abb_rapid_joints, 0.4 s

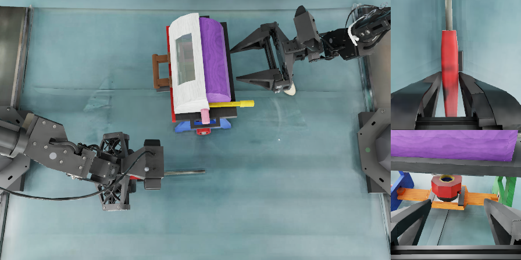R joints -53 26 46 -66 -76 15, 187 -96 86, -18 98 -10, 98 18 1, 61. L joints -13 3 42 7 30 -22, -57 139 35, 2 -24 -97, -100 -7 -1, 18. Camera -155 2 783, 26 0 -97, 1 -100 0
T_ROB_R: MoveAbsJ [-52.7,26.4,45.7,-66.2,-76.3,14.7], vmax, fine, tool0;
T_ROB_R: g_MoveTo 61.0;
T_ROB_L: MoveAbsJ [-13.2,2.8,42.5,6.9,30.0,-22.1], vmax, fine, tool0;
T_ROB_L: g_MoveTo 18.4;

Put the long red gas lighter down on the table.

T_ROB_R: g_MoveTo 60.5;
T_ROB_L: MoveAbsJ [-13.3,4.1,43.6,7.8,26.9,-23.1], vmax, fine, tool0;
T_ROB_L: g_MoveTo 0.0;
